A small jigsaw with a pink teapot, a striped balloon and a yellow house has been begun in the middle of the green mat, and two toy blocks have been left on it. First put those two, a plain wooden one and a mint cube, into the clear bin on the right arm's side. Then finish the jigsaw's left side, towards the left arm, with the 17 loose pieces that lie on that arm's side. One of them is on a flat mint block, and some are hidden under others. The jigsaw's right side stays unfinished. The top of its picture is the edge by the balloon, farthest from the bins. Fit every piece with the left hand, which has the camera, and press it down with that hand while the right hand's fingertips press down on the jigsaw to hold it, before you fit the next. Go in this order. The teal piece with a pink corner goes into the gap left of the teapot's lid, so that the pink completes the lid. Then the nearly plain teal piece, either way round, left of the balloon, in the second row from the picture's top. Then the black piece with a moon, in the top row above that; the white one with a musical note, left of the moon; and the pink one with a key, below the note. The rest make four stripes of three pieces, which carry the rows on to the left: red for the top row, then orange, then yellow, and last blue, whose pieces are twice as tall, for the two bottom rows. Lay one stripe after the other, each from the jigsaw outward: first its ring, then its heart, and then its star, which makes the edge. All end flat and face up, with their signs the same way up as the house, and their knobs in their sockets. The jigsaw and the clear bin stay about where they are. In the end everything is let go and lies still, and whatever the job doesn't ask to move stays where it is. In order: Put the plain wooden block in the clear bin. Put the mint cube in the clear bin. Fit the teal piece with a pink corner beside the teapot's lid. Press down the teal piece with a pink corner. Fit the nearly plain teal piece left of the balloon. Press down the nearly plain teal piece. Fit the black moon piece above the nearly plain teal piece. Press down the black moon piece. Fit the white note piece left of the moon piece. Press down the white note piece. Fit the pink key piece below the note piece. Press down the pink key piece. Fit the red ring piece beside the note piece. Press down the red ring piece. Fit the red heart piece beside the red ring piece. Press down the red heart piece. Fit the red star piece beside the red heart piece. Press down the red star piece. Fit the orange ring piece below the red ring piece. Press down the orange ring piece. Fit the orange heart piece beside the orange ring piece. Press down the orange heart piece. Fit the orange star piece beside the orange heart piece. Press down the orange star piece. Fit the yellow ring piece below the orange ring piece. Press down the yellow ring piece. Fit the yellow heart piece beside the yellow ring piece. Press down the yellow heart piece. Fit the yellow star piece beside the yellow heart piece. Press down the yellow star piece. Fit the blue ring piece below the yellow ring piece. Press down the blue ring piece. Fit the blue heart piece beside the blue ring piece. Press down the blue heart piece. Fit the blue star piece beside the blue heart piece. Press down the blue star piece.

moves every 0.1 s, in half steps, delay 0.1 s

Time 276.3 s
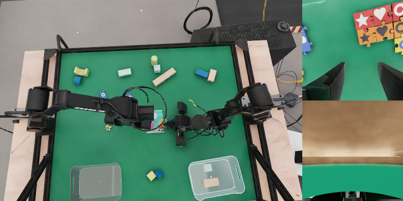C573 R511740295409542506493500400000 L474736295500600499599500483038

R506510502 L408512489500526500500
R508512500 L414512491502524500500
R506512500 L426514492500520500500
R506512500 L442512495500514500500
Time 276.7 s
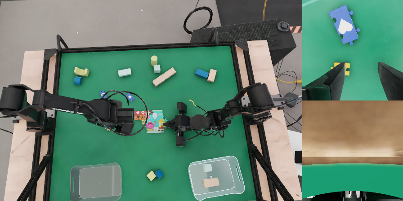C573 R511740295409542506493500400000 L456737293500600499594500466038

R508512502 L466508496500510500500
R508512500 L488502499
R506510502
R506512502
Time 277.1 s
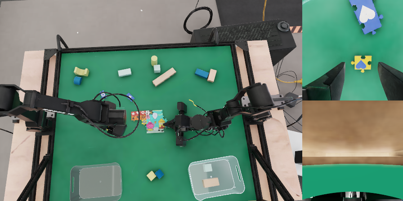C573 R511740295409542506493500400000 L450739292499600499592500461038

R506512502
R506510500
R508512500
R506512500
R506510502
R506510500
R508514500
R506510500
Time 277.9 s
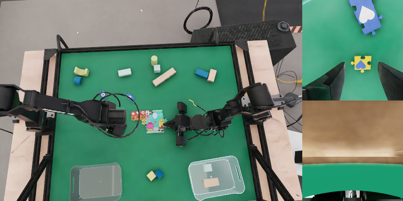C573 R511740295409542506493500400000 L450739292500600499592500461038

R508512502
R508514502
R506512500
R506510500
R506510500 L498504500
R506512500 L498508498
R508512502 L500510498
R508512500 L500510498
R506512500 L500510498
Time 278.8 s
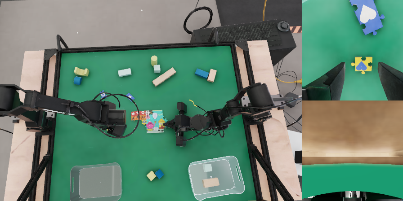C573 R511740295409542506493500400000 L450740292500600499592500461038

R506510500 L500510498
R506512500 L500510498
R508512500 L500508498
R508512500 L500504500
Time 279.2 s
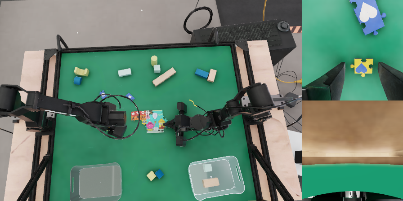C573 R511740295409542506493500400000 L450742292500600499592500461038

R506512500
R506512500
R506510500
R508510500
R506510500
R506512502
R506510502
R506510502 L500502500500500500481
R506510500 L500502500500498500481
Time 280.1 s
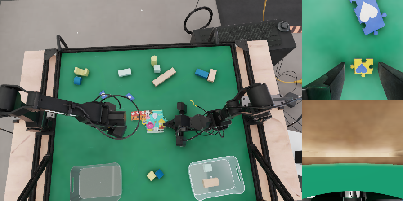C573 R511740295409542506493500400000 L450742292500600499592500461035

R508512500 L500500500500500500488
R506512500 L498498498500500500495
R506512500 L498496500500500500495
R506510502 L500498500500500500495
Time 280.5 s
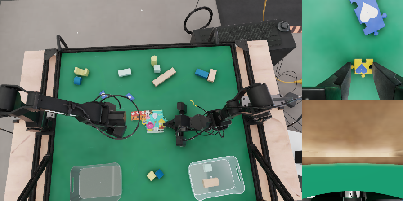C573 R511740295409542506493500400000 L450742292500600499592500461024

R508512500 L502482500500514498506
R506512500 L500466500500530498500
R506512500 L502472500502568498500
R506512500 L500492500504598500500
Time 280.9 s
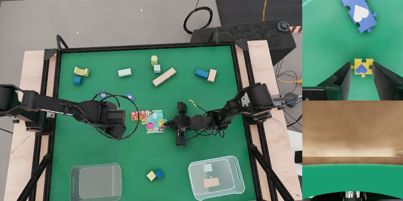C573 R511740295409542506493500400000 L450738292500600499585499447024

R508510502 L502500500504612498500
R506510500 L500502500502612498500
R506512502 L500500500502610500500
R506510502 L500498500504608500500
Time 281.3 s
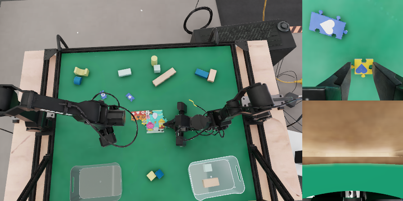C573 R511740295409542506493500400000 L450737292500600500526500403024

R506510502 L500500500504610498500
R506512500 L500500498502610498500
R506512500 L500500500502610500500
R508512500 L502500500504612498500
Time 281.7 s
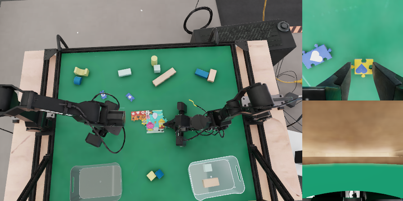C573 R511740295409542506493500400000 L450737292500600501451501413024

R508512502 L500500500502566500500
R506512502 L500502500500520500500
R506510502
R506510500
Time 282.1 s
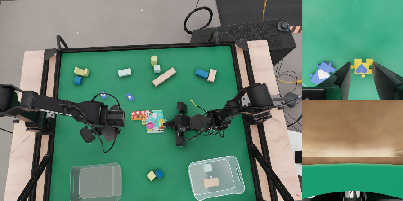C573 R511740295409542506493500400000 L450737292501600501422501437024

R506510500
R508512500
R506512502
R506510500
R506510500 L508498502500504500500
R508512502 L532494504500516500500
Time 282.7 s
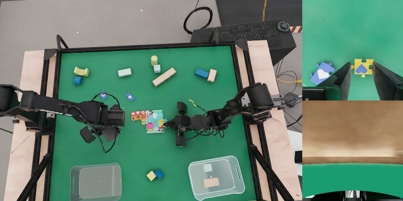C573 R511740295410542506493500400000 L450737292501600501422501437024

R506510500 L562492507502530500500
R506512502 L590492511502540498500
R506510502 L601496514502548498500
R508512502 L605502520502550500500
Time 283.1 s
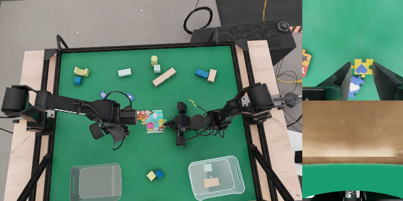C573 R511740295410542506493500400000 L463736294501600501410501456024

R506512500 L599508519502550500500
R506512502 L585512521502546500500
R506510498 L565514516502536500500
R506510500 L540508510500522500500
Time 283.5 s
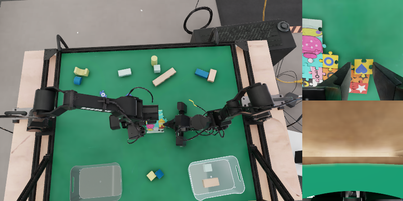C573 R511740295409542506493500400000 L481738297501600501401501488024

R508512500 L516504505500508500500
R506512502
R508512500
R506510502
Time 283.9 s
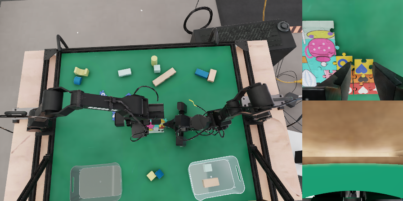C573 R511740295409542506493500400000 L485739298501600501400501494024

R506512500
R506512502
R508512500
R508512502
R506512500
R506512500
R506510502
R508512502
R508512500
R506512500 L500504500
R506510500 L502508502
R508512500 L502510502
R506512502 L502508502
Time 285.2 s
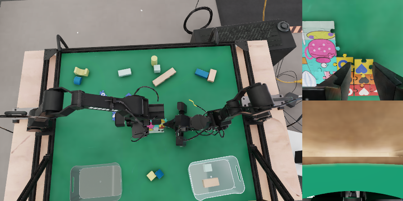C573 R511740295409542506493500400000 L485740298501600501400501494024

R506510502
R506512502
R508512500
R508512500
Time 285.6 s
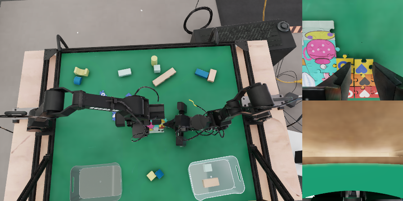C573 R511740295409542506493500400000 L485741298500600501400501494024

R506512500
R506510502
R506510502
R508512500
R506512500
R506512502 L500498500500500500514
R508512502 L500500500500500500507
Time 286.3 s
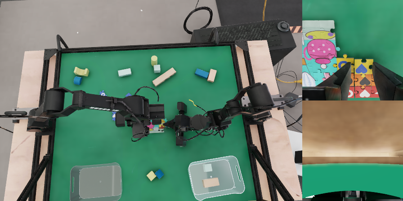C573 R511740295409542506493500400000 L485741298501600501400501494026

R508512502
R506510500
R506510500
R506512500
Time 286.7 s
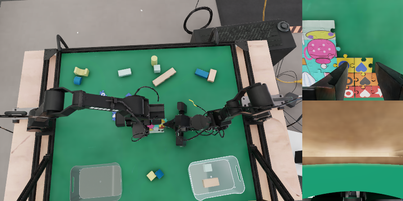C573 R511740295409542506493500400000 L485741298501600501400501494032

R506512502
R508512500 L498498500
R506510500 L498494500
R506512500 L496496500500500500468
R506512500 L498498498500502500468
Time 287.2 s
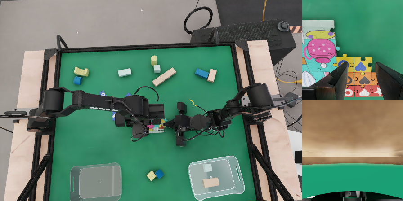C573 R511740295409542506493500400000 L485740298501600501400501494025

R506510502 L498504498500500500481
R508512502 L500506500
R506510502 L498510500
R506512500 L496510502
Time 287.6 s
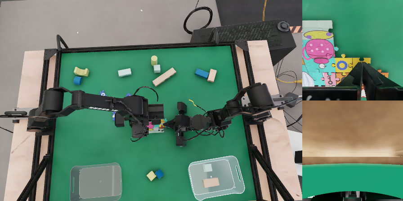C573 R511740295409542506493500400000 L485741298501600501400501494000

R506512500 L496510500
R508512502 L496512500
R508512502 L496508500
R506512500 L498508500
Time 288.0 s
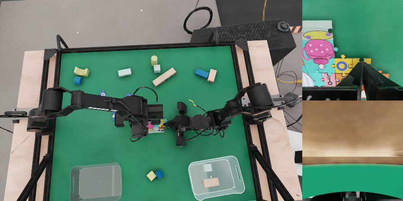C573 R511740295409542506493500400000 L485741298502600501400502494000

R508512500 L496508500
R506510502 L496508500
R506512500 L496508500
R508512502 L496508502
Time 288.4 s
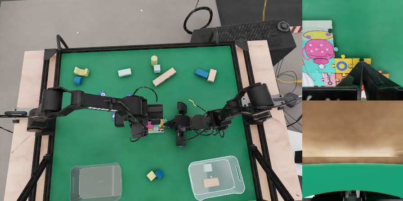C573 R511740295409542506493500400000 L485741298502600501400502494000

R508512500 L498508500
R506512500 L496508500
R506510500 L496508500
R506512500 L498498500
R506512500 L502488500
R508512500 L500480500500500502537
R508512500 L496472500500500500537
R506510502 L496480500500500500528
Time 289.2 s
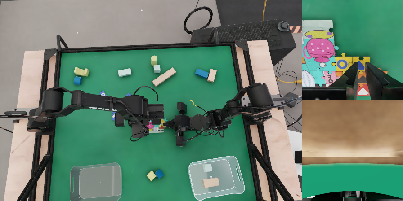C573 R511740295409542506493500400000 L484739298500600501400501494018

R506512500 L500492500500500500508
R506512502
R506512500
R508512500
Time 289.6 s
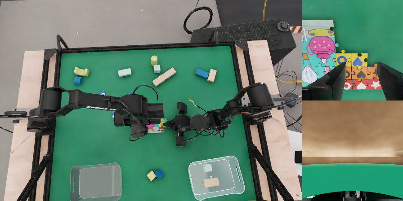C573 R511740295409542506493500400000 L484737298501600501400501494036

R508512502
R506512500
R506510502
R508512500
R508512502
R506510500
R506512502 L496498504500498500500
R508512500 L479496517500488500500
